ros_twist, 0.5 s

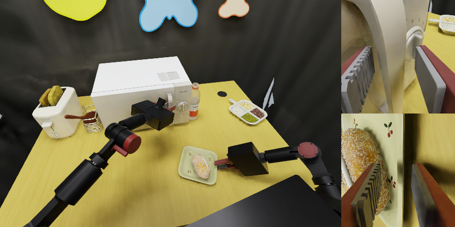R 348 -324 26, 45 63 -63, -37 -51 -77, 22. L 606 -206 173, 51 -80 -33, -84 -54 0, 30. Base. Head -20 43. Camera 102 -22 638, 68 -25 -69, -36 -93 -1

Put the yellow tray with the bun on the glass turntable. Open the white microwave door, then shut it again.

right_twist: {linear: {x: 0.013, y: 0.014, z: -0.014}, angular: {x: 0.00, y: -0.02, z: -0.01}}
right_gripper: {position: 0.000}
left_twist: {linear: {x: 0.005, y: -0.006, z: 0.003}, angular: {x: -0.01, y: 0.00, z: 0.00}}
left_gripper: {position: 0.000}
cmd_vel: {linear: {x: 0.001, y: 0.000}, angular: {z: 0.001}}
head: {pan: 0.00, tilt: 0.00}
